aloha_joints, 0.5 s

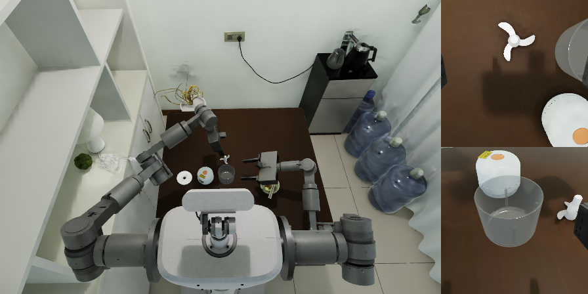R joints 120 -80 -90 -76 73 91 -72, 474 -125 118, 16 90 -41, 98 -18 -1, 94. L joints -148 -107 146 -55 -45 88 23, 596 1 158, 4 -25 -97, -98 -17 0, 93. Camera -175 -11 1306, 56 1 -83, -1 -100 -2
[-2.576, -1.875, 2.556, -0.957, -0.777, 1.536, 0.395, 0.99, 2.095, -1.398, -1.563, -1.322, 1.279, 1.583, -1.262, 1.00]

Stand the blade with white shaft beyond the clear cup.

done
